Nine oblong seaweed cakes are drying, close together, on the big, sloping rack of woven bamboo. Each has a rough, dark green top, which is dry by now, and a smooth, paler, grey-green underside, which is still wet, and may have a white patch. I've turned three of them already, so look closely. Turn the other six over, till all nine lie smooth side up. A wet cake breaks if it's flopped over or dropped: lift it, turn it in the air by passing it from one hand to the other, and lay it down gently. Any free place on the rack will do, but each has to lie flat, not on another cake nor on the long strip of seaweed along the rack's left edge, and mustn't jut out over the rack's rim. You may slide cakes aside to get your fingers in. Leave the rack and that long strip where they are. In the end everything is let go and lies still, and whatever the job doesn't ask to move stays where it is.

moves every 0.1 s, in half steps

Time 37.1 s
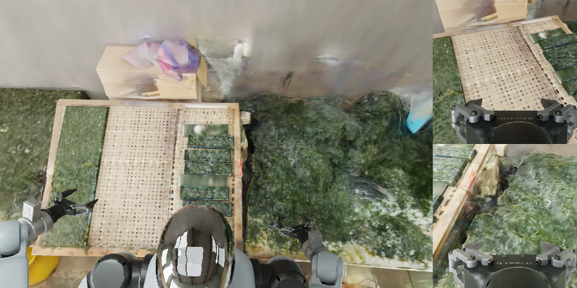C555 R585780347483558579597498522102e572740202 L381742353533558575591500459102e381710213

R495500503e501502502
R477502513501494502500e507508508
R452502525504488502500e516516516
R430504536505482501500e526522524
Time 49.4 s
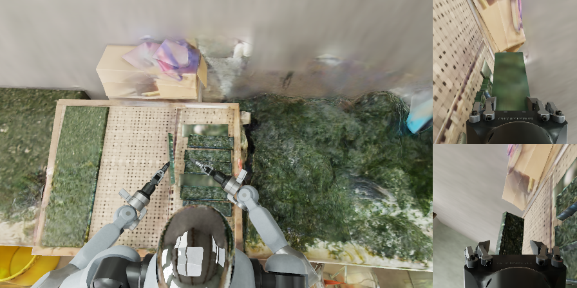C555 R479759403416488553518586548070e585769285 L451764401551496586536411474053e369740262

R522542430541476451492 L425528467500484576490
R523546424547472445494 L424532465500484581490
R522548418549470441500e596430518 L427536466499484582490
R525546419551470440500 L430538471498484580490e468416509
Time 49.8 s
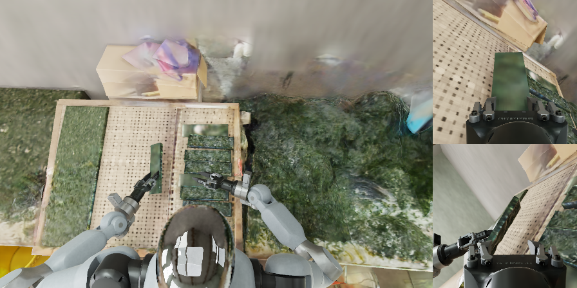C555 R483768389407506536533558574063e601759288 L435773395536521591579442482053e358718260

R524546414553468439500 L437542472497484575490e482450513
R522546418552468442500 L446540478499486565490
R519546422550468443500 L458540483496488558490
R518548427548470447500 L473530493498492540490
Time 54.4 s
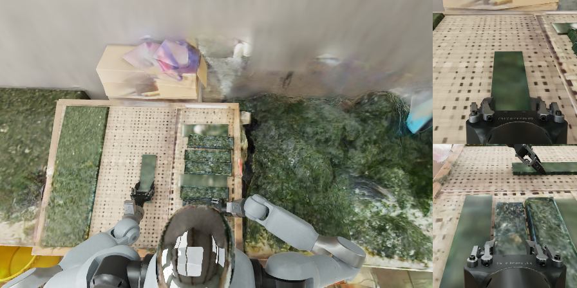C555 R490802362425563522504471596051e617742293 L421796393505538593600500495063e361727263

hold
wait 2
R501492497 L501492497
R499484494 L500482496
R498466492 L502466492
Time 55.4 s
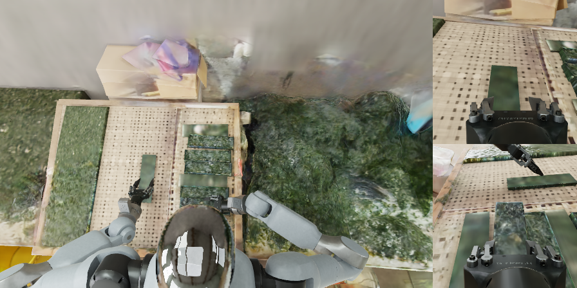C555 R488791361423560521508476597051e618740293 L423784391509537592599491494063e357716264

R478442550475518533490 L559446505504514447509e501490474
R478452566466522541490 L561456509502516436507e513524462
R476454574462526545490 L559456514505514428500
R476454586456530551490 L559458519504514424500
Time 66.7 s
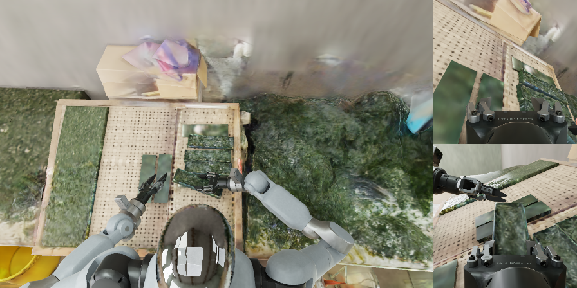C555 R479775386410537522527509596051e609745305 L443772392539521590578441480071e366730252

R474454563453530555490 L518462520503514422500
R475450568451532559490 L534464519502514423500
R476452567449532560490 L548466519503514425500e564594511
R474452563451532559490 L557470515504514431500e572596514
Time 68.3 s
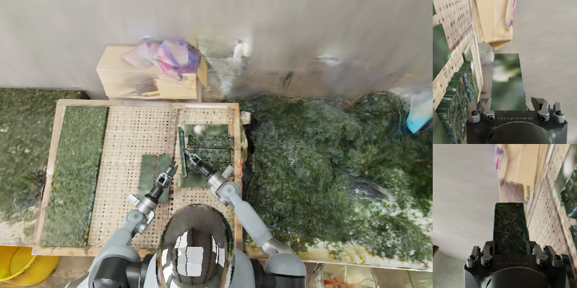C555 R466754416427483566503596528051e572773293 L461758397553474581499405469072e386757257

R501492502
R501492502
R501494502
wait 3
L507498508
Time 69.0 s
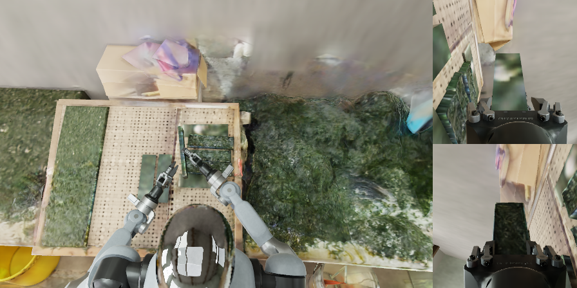C555 R466753416427483566503596529051e572773293 L461758397552473581499405469072e386757257

L513496515
L521494529497500499500
L525492536
L524488534
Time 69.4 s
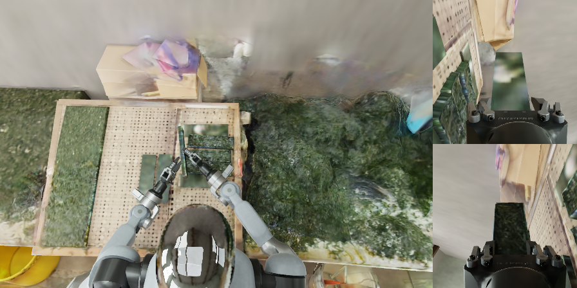C555 R466753416427483566503596529051e572773293 L466756403552474581499405470072e389760261

L520492530
L510498517
L504500507
L503504501498502501465
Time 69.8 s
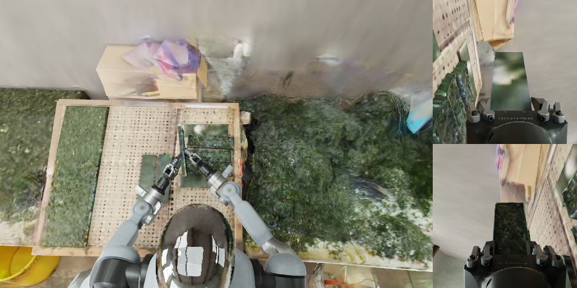C555 R466753416427483566503596529051e572773293 L467755407552474581499405470072e391762264

L503502501500502500465
L500502500500500500474
L500500500500500500485
L500500500500500500486
L500500500500500500486
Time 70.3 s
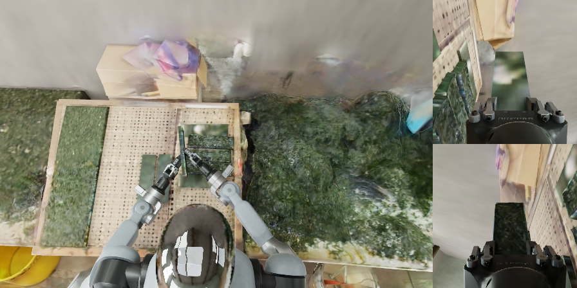C555 R466753416427482566503596529051e572773293 L468755407553474581498405470051e391762265

R500500500500500500521
R500500500500500500521
R510500497500500500517 L496500500
R520500495500500500505e532490503 L490500499
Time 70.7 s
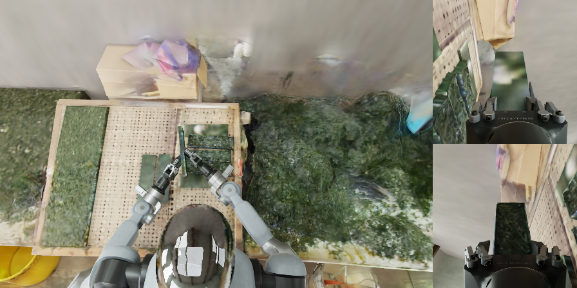C555 R467753416427482566503596529070e573772293 L467756407553474581498405470051e390762265

R540504493e545486497 L479500500
R548504491 L470500501501500502490
R546506492508494491500 L449502516501498513490
R544510493514492485500 L430504527499496522490
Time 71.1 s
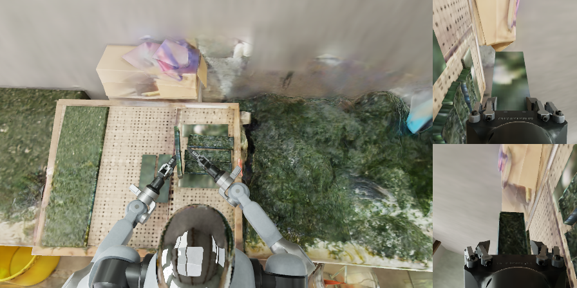C555 R475753413424482563505594533071e582769293 L460757408554477581504404471051e386758265

R535514505523488473500 L406502545499490538490
R523518508528484465500 L399504554499488547490e447456517
R521518513537480456492 L383496565501488557490e443446526
R519522512541476451492 L374500570499486565490
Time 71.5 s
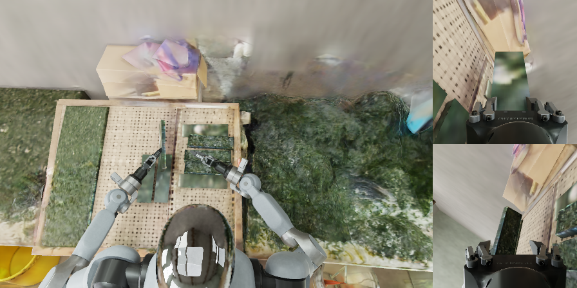C555 R479756414413491548523580556067e592760302 L439759419551499586541412474051e375748269

R523522517547472445494 L358498578500484572490
R523524517549470441500 L360500578499484574490
R527522519550470439500 L357506580497482575490
R524520518550470439500 L363508579498484573490e478458554
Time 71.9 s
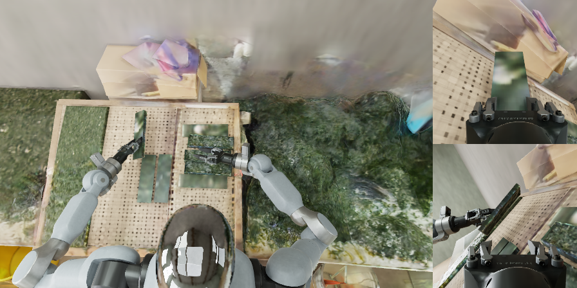C555 R483760416406517529533542585063e599746317 L410760435534524591583447483051e364734279

R523522517551470440500 L375520572498486568490e493478555
R522524518552470442500 L381522571498484564490
R521530516547472445500 L402524559497486555490
R519530517544474449500 L421522550496490546490
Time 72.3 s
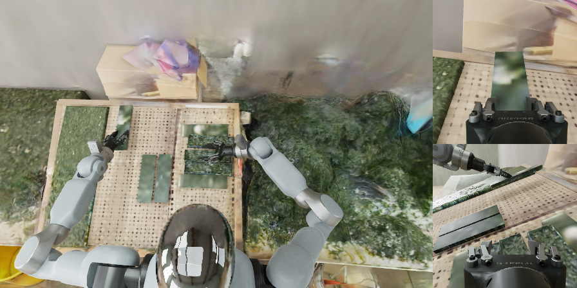C555 R487766419414546521521496598063e601731329 L389765448512536593599488492051e364731289

R515530514538478457500 L451522531497494532490
R510528513532480463500 L473518520499494519490
R504526507523484473500 L492514509500498507490
R500520504517488481500 L500506504
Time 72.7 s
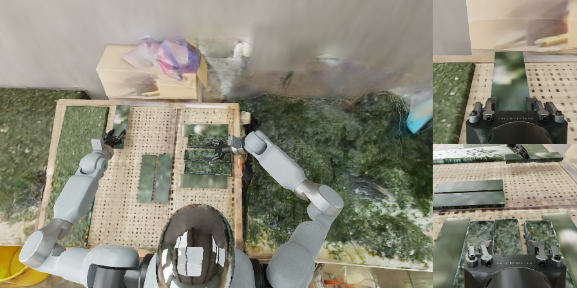C555 R489771421424561522505472596063e601724334 L384768452505538592600500495051e365732293

R499516503507494489500
R498508501
R499504503
R501504502
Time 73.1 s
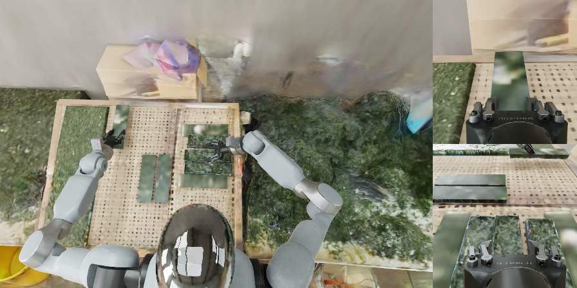C555 R489773422425563522503470595063e600723335 L384768452505538592600500495051e365732293

hold
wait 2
R500506500 L499506503
R500512500 L499512503
R501522502500498500500 L500524504
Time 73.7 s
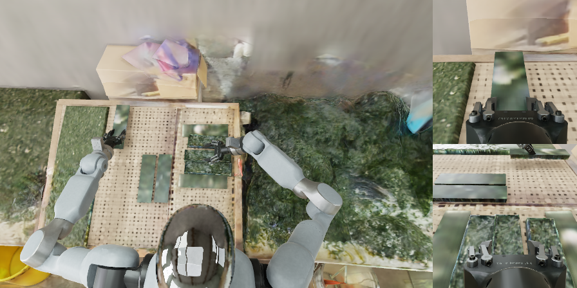C555 R489774422425563522502470595063e600723335 L384770453505537593600500495051e365733294

R500530504 L500530507
R501532506 L501534509
R501532506 L499534510
R502524508 L498526508
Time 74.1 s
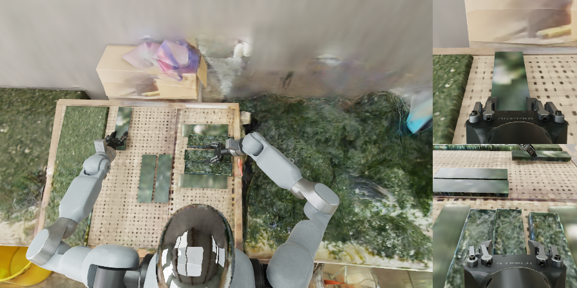C555 R489779423425563521501470595063e598725336 L384776454505538593600500494051e367735296

R502520508 L497520506
R501510513 L498508504
R502506515
R502504511 L499504498
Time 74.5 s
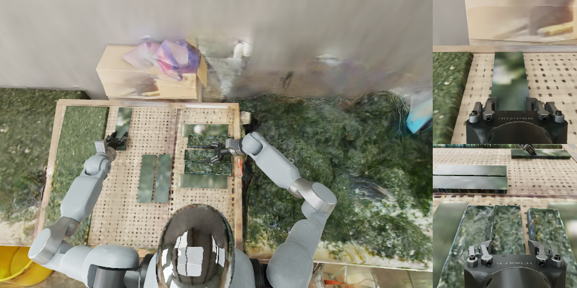C555 R489781425425563521501470595063e596725336 L384777455505537593600500495051e368736296

R502502511 L499504498
R502504508500500500492 L499504498
R503504505500500500492 L499504498
R505504504500502500495 L499504498
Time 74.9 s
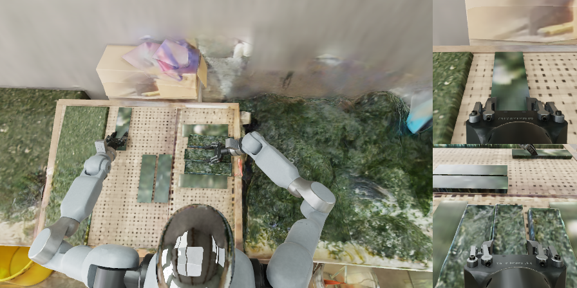C555 R489782425425563520500471596057e595725337 L384777455505537593600500495051e368736296

R504504507
R503502505
R505502504
R505502504
R505502504
R505502504
R505502504500500500479 L500502500500500500514
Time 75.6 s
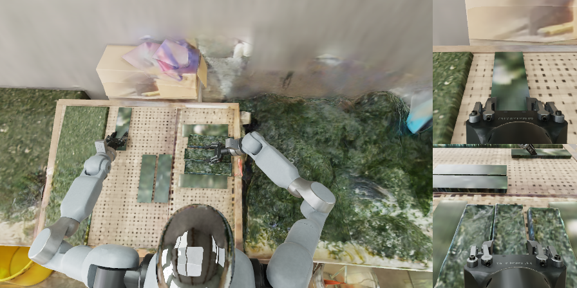C555 R489782425425563520501471596055e595726337 L384777455505537593600500495051e368736296

R503502505500500500479 L500504500500500500513
R502502503501500497483 L500504500500500500511
R502502503501502497484 L499502498
R502500503502502499484 L501492502
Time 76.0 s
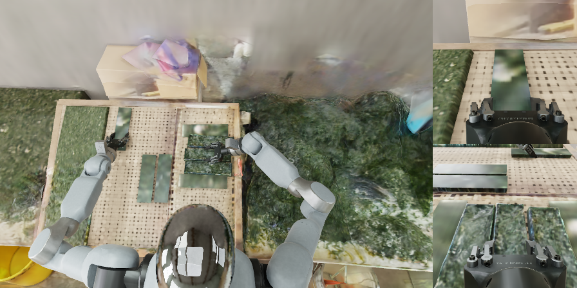C555 R489782425425563520501471596052e595725337 L384778455505538592600500495062e368736296

R502500503 L501494502
L501494502
L501494502
L501494502
L501494502
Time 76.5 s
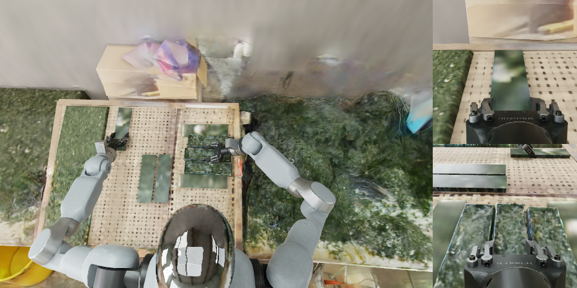C555 R489782426425563521501470595052e596726337 L384778455505538593600500495063e368736296

L501496502
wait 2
R502494499 L499490498
R501484495 L500482496
R498468489 L502470487
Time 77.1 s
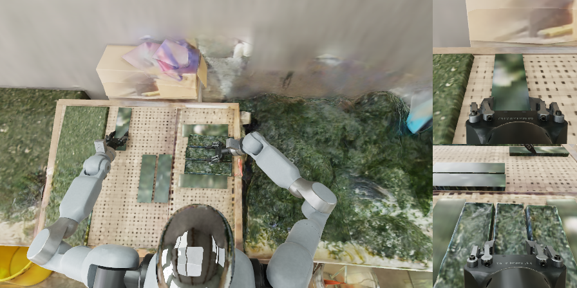C555 R491781426426564522502470595052e597725336 L384775454505537593600500495063e367735295

R490450483 L506462483
R475436477493500511490 L526454469499502491500
R472434475487502517490 L545454458501504481500
R471448478478508526490 L572468445502510467509
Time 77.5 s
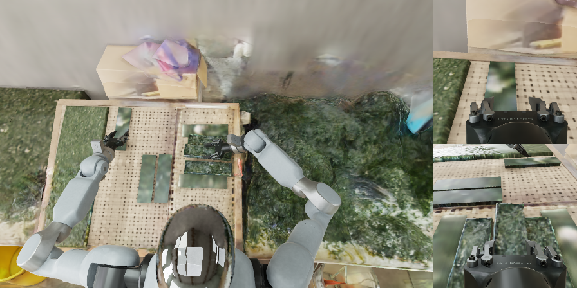C555 R489771423422559521508477597052e599725335 L389767448510536593599489493064e364732289

R466458478472514535490 L589476437501512458509
R463470480465520543490 L603486427502514448507e507526436
R462470483461522548490 L616486421504514442500e520544431
R459472482455524554490 L624494415501514435500
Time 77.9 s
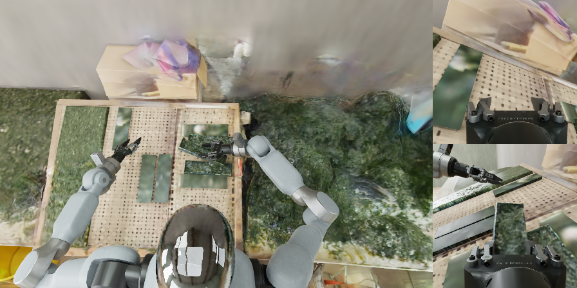C555 R484765422411539522527508596052e598734329 L410763433531527591587453485071e366737276

R456468484451528559490 L627486413504516431500
R454466480450528561490e469594439 L626486411505516428500
R452462477451528563490 L626492411503516429500
R453460479449528564490 L620490417502516432500e573570439
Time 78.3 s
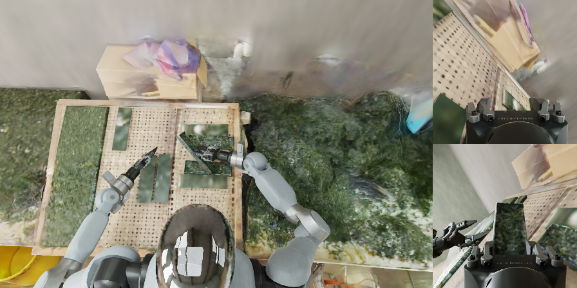C555 R478762421407514533535548580052e594749319 L433761417547506588555420475071e374747265

R455460478451528563490 L615492420503516434500e581568444
R456460479455526558490 L603494427503514441500
R457458478457524557490 L594498434501512449500
R465458483463522552490 L570496450499510459500
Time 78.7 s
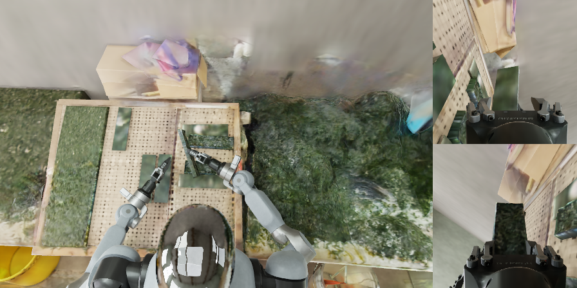C555 R471758418416491554521586547052e581766302 L455758402553480582511405470071e389759255

R468460484469520546490 L556500461500508468500
R475464489475516537490 L529502479499504482500
R478466490481512532490e471516473 L515508489498502492500
R489472493490506519490e494504494 L502504496
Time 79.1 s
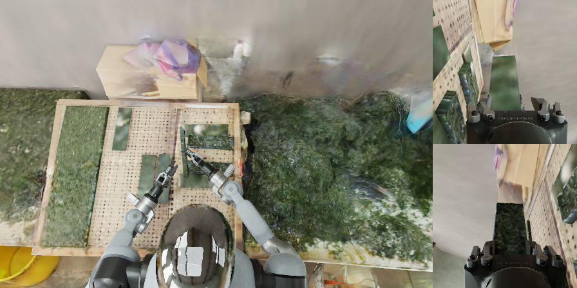C555 R468755417426484565507595530052e573772294 L461758398553474581500405469071e394761253

R488480491498500508490 L503504498
R495482496 L503504498
R495482496 L503504498
R495482496 L502504499
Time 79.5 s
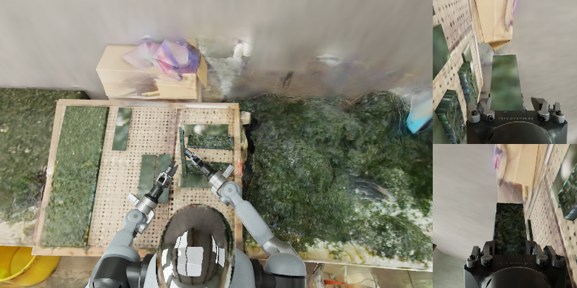C555 R467755416426484566505596529052e573772294 L461758398553474581499405469071e394761253

R495482496
R496486498
R496490498
R497496499
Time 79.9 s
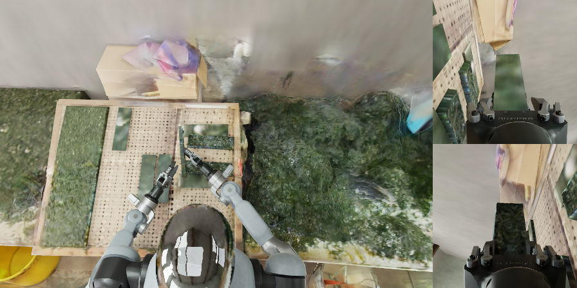C555 R467753416426483565504596529052e573772294 L461758398553474581499405470071e394762253

hold
hold
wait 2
L507498508
L512496516
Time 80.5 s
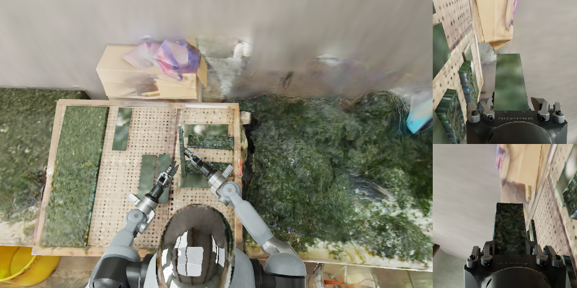C555 R466753416426482565503595529052e572772294 L462758398553474581499405470071e394762254

L519492528
L521490536
L523490535
L518492531
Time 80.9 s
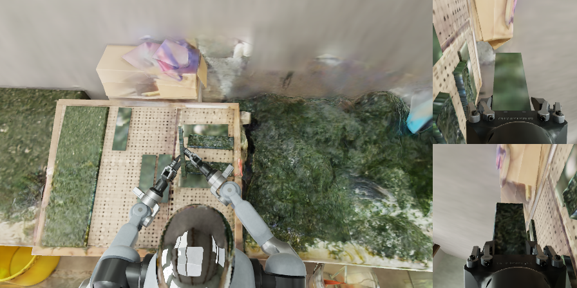C555 R466753416426482565503595530052e572772294 L466756404553473581499405469071e397765259

L510498517
L502500508
L499504503500498500465
L499502503500498500465
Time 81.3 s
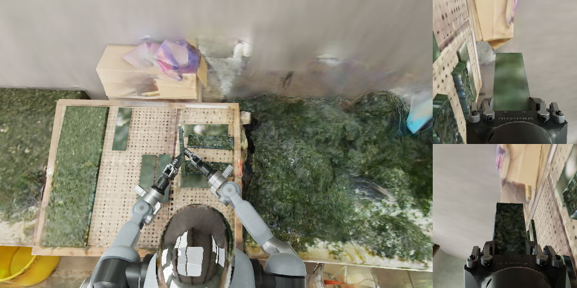C555 R466753416426482565503596529052e572772294 L467755406552473581499405469058e398766261

L500500500500500500474
L500500500500500500484
L500500500500500500484
L500500500500500500484
R500500500500500500521
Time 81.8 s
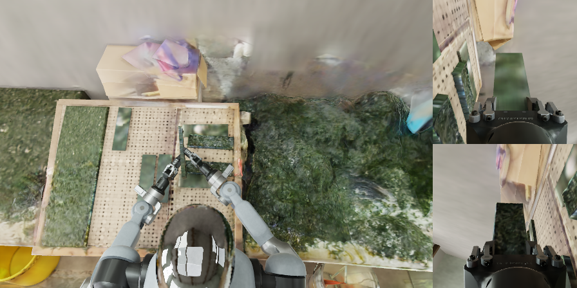C555 R466753416427482565503596529053e573772294 L467756407552473581499405470052e398766261

R500500500500500500521
R511500498500500500517 L496500500
R520502495500500500505e530492499 L490498499
R540504493e543488494 L479500500
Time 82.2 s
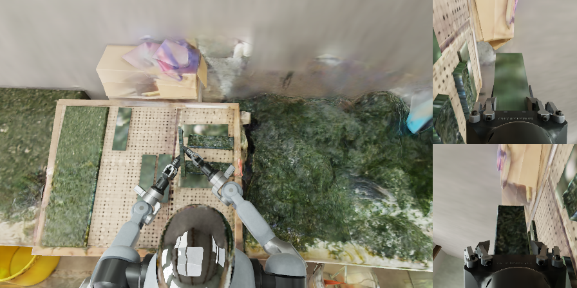C555 R469752415427482565502596530071e576771293 L466756406553473581498405470052e397765261

R547508489 L470500504
R549510488507496492500 L451504519499496514490
R548516486512492484500 L433506532498494529490
R538520490522488471500 L414500552499490547490
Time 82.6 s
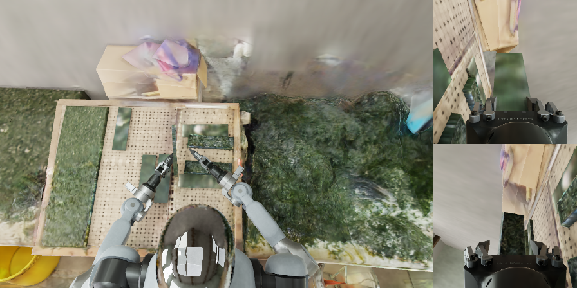C555 R476754413423483562506594534071e584769292 L458758410553480582509405471052e392763262

R527520494530484464500 L410496564501486557490e443464533
R519526493537478456491 L396492576501484569490e439456542
R521530492540476449491 L389496580498484577490
R527532494546474443494 L383496586499482582490
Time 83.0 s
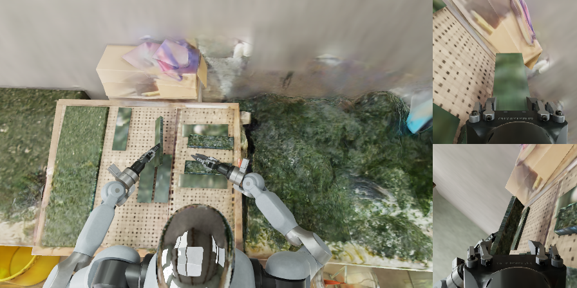C555 R481758410410496543527573563064e596758302 L434760427545511589562425478052e377751273

R526532492549470441500 L386502587500482583490
R527532494551470440500 L393516583498484580490
R528530493552470438500 L395520579497484578490
R527532494550470439500 L413524569496484569490e492476567
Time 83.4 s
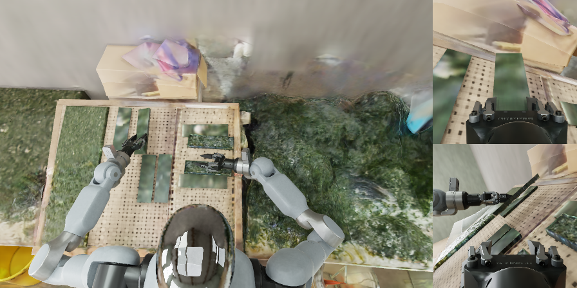C555 R484764408406520527533535587063e604745313 L415763441524531592593467487052e370742286

R525530495551470440500 L427522561497486559490e503488561
R520534495547472445500 L452524541498490540490
R520534495544472449500 L469520527498494529490
R516536495538476457500 L489516513498498513490
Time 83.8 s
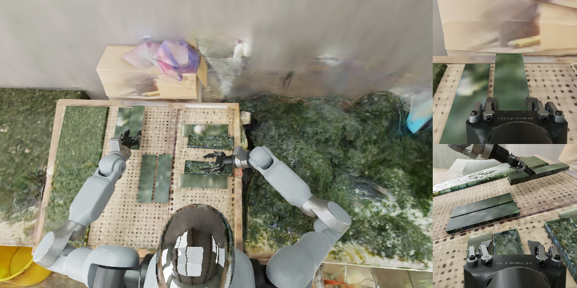C555 R489771407417551521517487598063e607732322 L404767450505538593600500494052e370740295

R515534498532480463500 L497506506
R511530498522486471500
R505522501517490481500 Le490484503
R503516501508494491500 Le489482504
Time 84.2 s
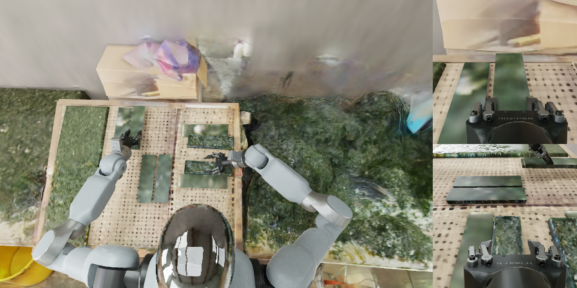C555 R490776407425562522504471596063e608728325 L404768451505538592600500494052e370739296

R501512502 L496498500
R502504503
R504504502
hold
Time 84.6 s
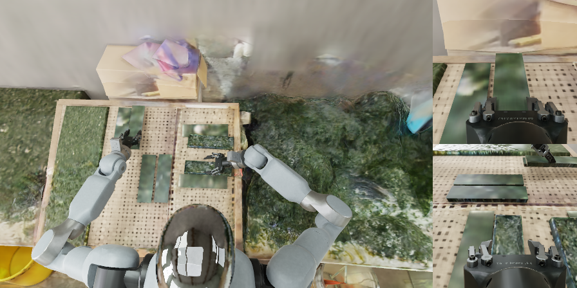C555 R490777407425562522503470595063e607727326 L404768451505538593600500494052e369738296

hold
hold
hold
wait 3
R500506500 L501506502
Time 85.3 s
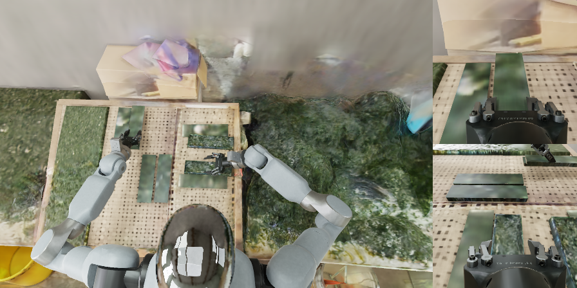C555 R490777407425563522503470595063e607728325 L404768451505538593600500495052e369738296

R499512498 L500512504
R497522499498504501500 L500526507
R497528502 L501534509
R498530504 L501538509
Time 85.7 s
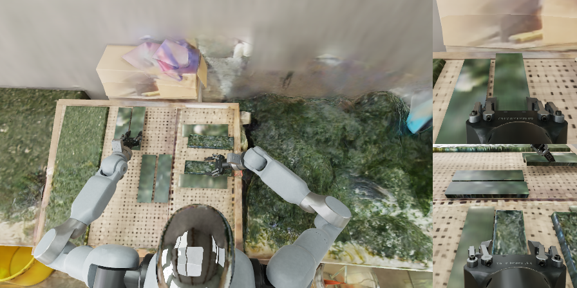C555 R490781407425563523504471595063e607729325 L404772452505537593600500495052e371739297

R500530507 L501536509
R500524507 L501528509
R497518506 L501522506
R497508511 L499510503
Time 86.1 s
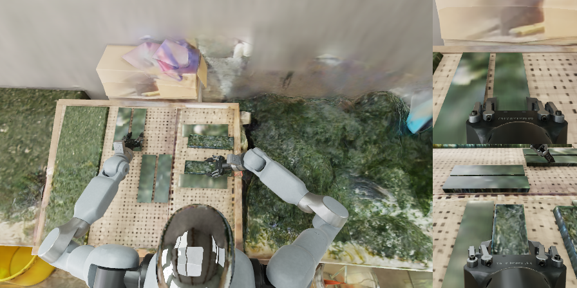C555 R490785409425563523504471596063e606730326 L404776454505537593600500495052e372741298

R497504515 L500508500
R500502512 L500506500
R498500508 L500506500
R499502505503500501492 L502506499
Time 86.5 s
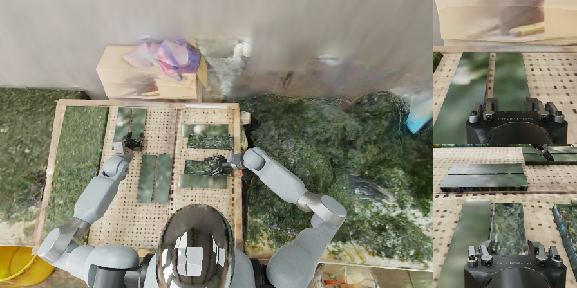C555 R490786410425563522504471596062e605730326 L404777454505537593600500495052e372741298

R499504503503500501492 L502506499
R499504503500502500495 L502504499
R501504502 L501504497
hold
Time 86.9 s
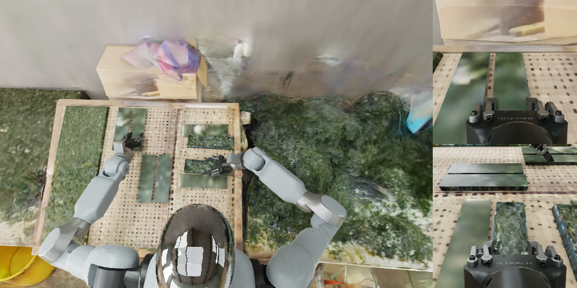C555 R490786411425562523504470595057e604731326 L404777454505537593600500495052e372741298

hold
hold
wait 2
R498500501500500500479 L500502500500500500514
R498500501500500500479 L500502500500500500513
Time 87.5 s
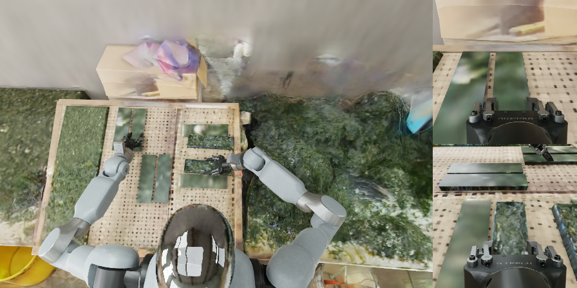C555 R490787411425562523505471595055e604731326 L404777454505537593600500495057e372741298

R500500500500500500481 L500502500500500500510
R501500502500500500482
R501500502500500500483 L499496503
L499496503
hold
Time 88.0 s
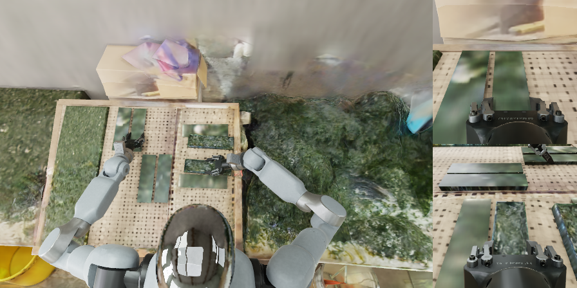C555 R490787411425562523505471595054e604731326 L404777454505538593600500495062e372741298

hold
hold
R499492498 L499492498
R500484496 L499484494
R497466490 L502466487
